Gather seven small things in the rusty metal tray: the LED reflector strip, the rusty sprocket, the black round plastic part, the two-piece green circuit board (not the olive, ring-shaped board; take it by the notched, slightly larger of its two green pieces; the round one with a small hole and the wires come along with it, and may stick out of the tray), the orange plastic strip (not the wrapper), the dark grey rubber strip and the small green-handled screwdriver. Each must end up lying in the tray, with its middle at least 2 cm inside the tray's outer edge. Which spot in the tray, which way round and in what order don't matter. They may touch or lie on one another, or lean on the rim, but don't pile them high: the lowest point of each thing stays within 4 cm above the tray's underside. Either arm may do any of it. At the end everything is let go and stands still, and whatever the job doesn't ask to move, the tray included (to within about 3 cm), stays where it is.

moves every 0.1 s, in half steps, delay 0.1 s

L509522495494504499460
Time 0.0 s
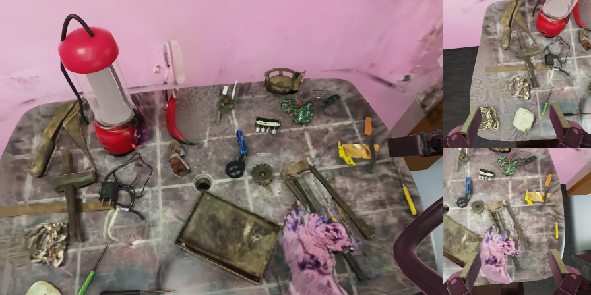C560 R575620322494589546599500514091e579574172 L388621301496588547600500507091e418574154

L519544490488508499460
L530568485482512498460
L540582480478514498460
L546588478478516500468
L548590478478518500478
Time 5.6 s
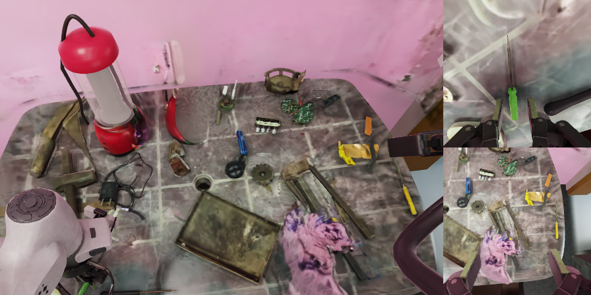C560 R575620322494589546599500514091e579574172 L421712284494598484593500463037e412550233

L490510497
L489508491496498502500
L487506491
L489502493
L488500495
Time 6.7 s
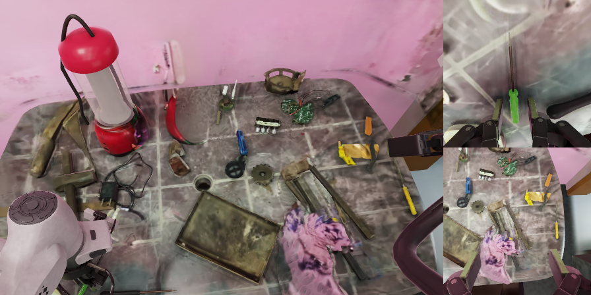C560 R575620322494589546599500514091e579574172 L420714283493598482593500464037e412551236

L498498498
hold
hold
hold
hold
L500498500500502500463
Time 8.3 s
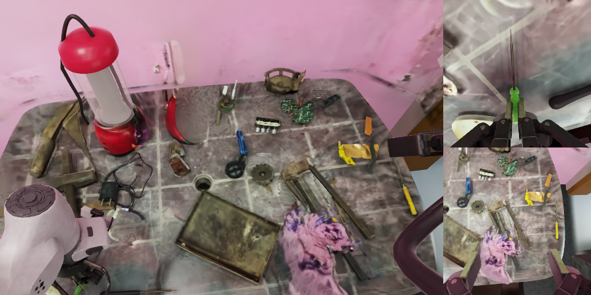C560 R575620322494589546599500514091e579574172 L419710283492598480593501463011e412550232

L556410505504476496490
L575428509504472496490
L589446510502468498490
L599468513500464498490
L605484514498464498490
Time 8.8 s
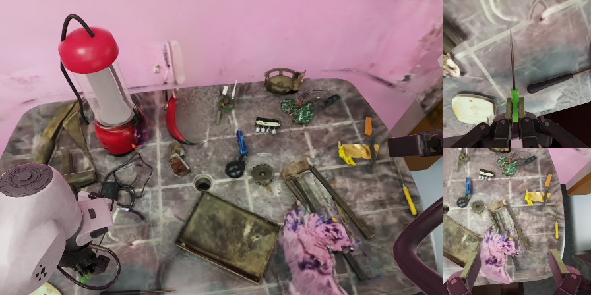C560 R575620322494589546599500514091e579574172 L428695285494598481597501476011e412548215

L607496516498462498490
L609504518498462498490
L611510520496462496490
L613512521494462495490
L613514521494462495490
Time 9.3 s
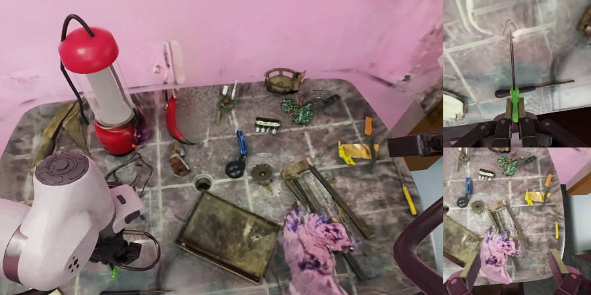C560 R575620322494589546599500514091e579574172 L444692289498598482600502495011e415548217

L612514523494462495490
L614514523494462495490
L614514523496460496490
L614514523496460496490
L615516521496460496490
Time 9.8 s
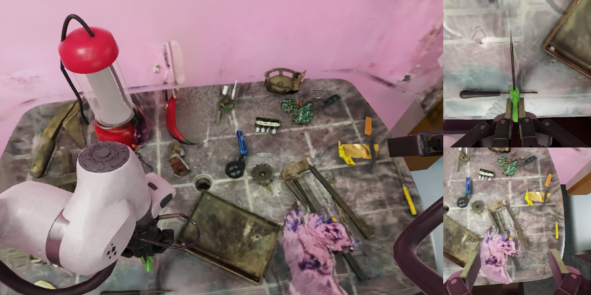C560 R575620322494589546599500514091e579574172 L461691293501598481599501514011e418549225

L616516523496460496490
L616518525497460494490
L618518529499462492490
L619518533501464490490
L600518530501470490490
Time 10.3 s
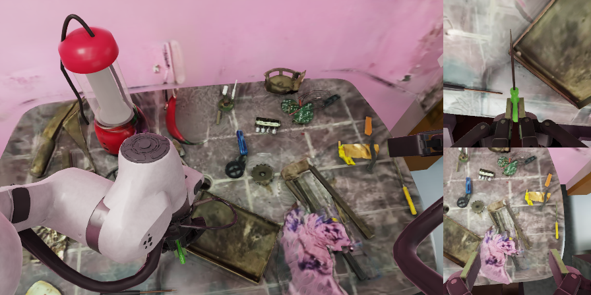C560 R575620322494589546599500514091e579574172 L478691297505598482594501533011e422551233

L600524530501470488490
L601530532501466488490
L586530524501472490490
L582550520499472492490
L577566517497470492490
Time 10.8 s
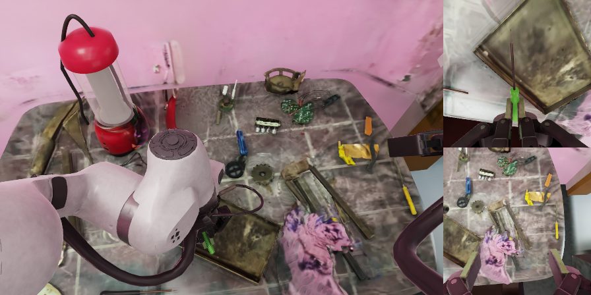C560 R575620322494589546599500514091e579574172 L492693302511598486589497546011e425554241

L561560514499476494490
L543570510498482496490
L529572509498488496490
L519566508498490498490
L511564507500492500490
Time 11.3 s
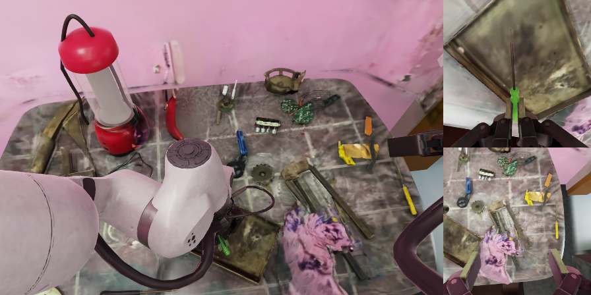C560 R575620322494589546599500514091e579574172 L499700302514598485585496553011e429558248

L509558507500492500490
L509546507500494500490
L509540507500494500490
L507538507502494500490
L507532507502494500490
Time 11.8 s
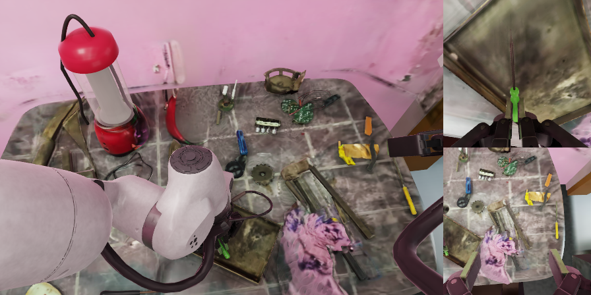C560 R575620322494589546599500514091e579574172 L499707302514598483584497554011e431561253

L508532505502494500490
L508530505502494500490
L504528500500494502490
L498526498500492504490
L496526496498492504490
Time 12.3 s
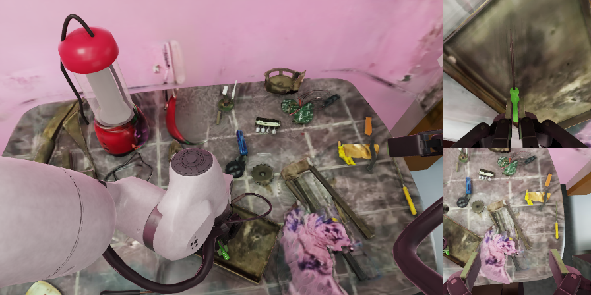C560 R575620322494589546599500514091e579574172 L499710301513598483584498553011e432562255

L498522498498494504490
L500520498500494504490
L500518498500494504490
L502518498500494502490
L502516498500494502490
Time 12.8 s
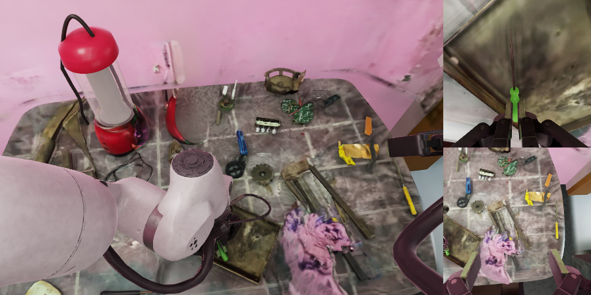C560 R575620322494589546599500514091e579574172 L498711301512598483584499554011e432563255

L502516500500494502490
L502516500
L504512502
L506508505
L506502505
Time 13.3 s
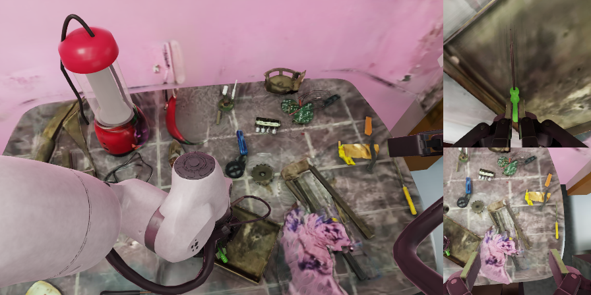C560 R575620322494589546599500514091e579574172 L498712300511598482583501556011e433564256

L504500504
hold
hold
hold
hold
R491514515498492500483 L498498498500500500514
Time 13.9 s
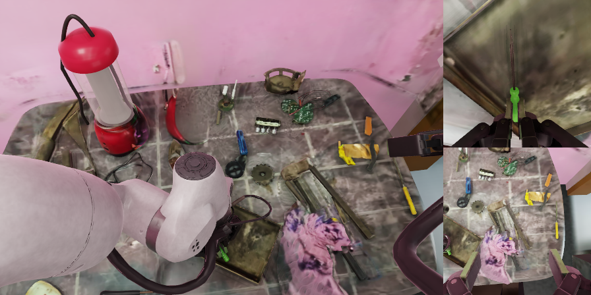C560 R575620322494589546599500514091e580574173 L498713301512598483583500556011e433564256

R481530530494486499483 L498498498500500500511
R469546547492478499486 L498496498500500500511
R464558563490472499500 L498494498
R461564571488468497500 L498470498
R459564574486466497500 L498446498
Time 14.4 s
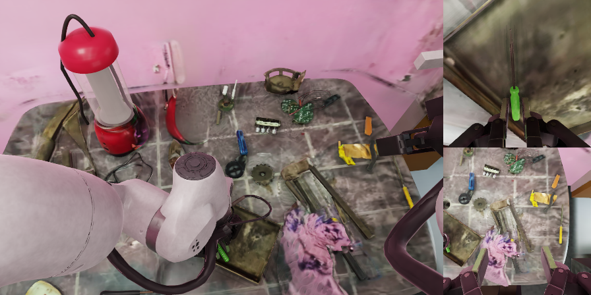C560 R572626326491590542598500522073e582568179 L498713301512598483583500556022e433564256

R460560579486466497500 L494418497500502500500
R460554581488466497500 L489398493500504502500
R460554583488468497500 L477390490500510502500
R460554583488468497500 L467390489500514502500
R460554583488468497500 L447400487502516502500
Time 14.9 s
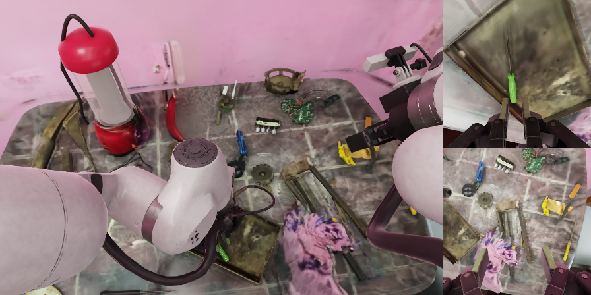C560 R564638336486593533591499541073e586557198 L498701303511598485584499554022e430559249

R460556585488468497500 L431410485502518502500
R460556585490468495500 L413426484502520502500
R460556587490468495500 L403438483502520502500
R460558587490468495500 L397450482504522502500
R460558587491468493500 L393458482504522502500
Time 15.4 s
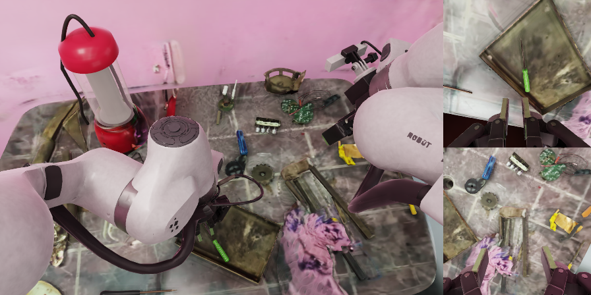C560 R557649347484596524582500557073e584550220 L488687305507599487589499546022e424553237

R462558587491468493500 L391462482504522502500
R460560587493468493500 L391464484504520502500
R459560589493468493500 L391464486504520502500
R459560589493468491500 L391464486506522505500
R459560589493468491500 L391464486506522505500
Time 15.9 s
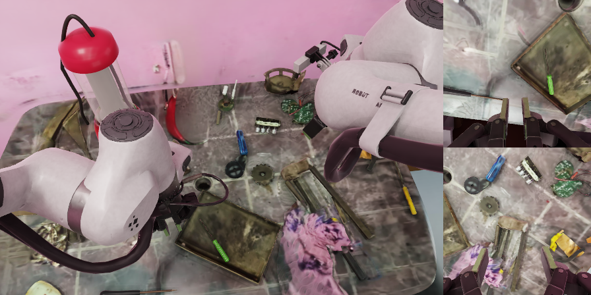C560 R550660359484598515569500572073e576549241 L471681306505599490593499536022e418549227

R460560587493468491500 L393466484506522505500
R460560585493468491500 L393466484506522503500
R458560582493468491500 L393466484506522503500
R456560580491468491500 L393466484504524502500
R452560578491466493500 L393466484504524502500
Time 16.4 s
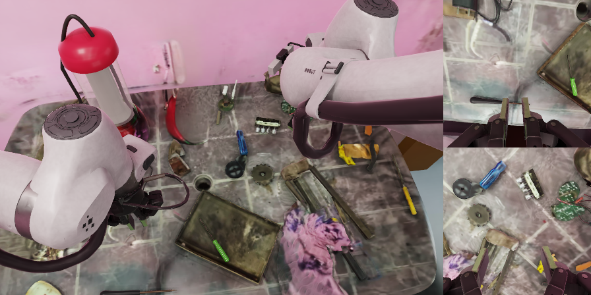C560 R544671371489599509555498584073e565553260 L453676307502600495597499525022e414548217

R452562578491466493500 L395466484506522503500
R455564576493468493500 L397468484506522503500
R459568574493468491500 L397468484506522503500
R461572571493468491500 L399468482504522500500
R473552556492476495500 L427476481502518500500
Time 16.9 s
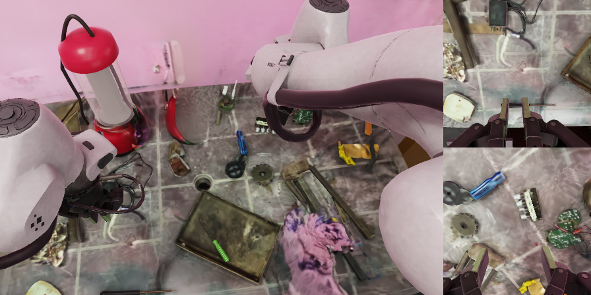C560 R538682381494600505539498592073e556561274 L437671309500600499599500515022e410548209

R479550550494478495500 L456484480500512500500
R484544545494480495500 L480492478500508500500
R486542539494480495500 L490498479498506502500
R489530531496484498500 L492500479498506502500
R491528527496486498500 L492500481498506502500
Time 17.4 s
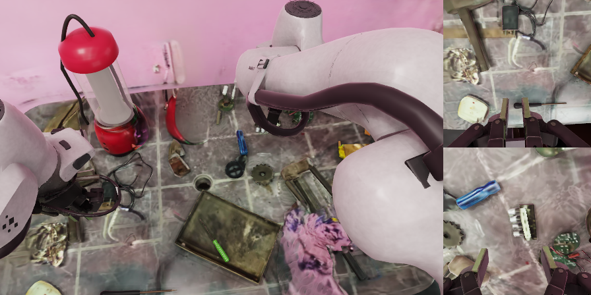C560 R533693388498600501526499597073e551570284 L429669309501600501600499510022e408548204

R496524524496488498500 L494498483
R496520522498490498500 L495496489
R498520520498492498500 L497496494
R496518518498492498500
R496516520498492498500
